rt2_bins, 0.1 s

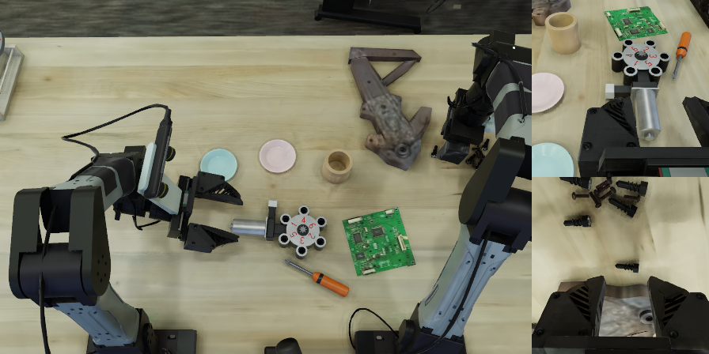R 409 -353 42, -2 1 -100, -95 30 2, 47. L 231 78 87, -9 -95 -31, -100 9 1, 58. Camera -14 7 893, 38 1 -93, 1 -100 -1

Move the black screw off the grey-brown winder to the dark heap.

0 128 129 124 128 128 124 125 128 128 128 128 128 128 95
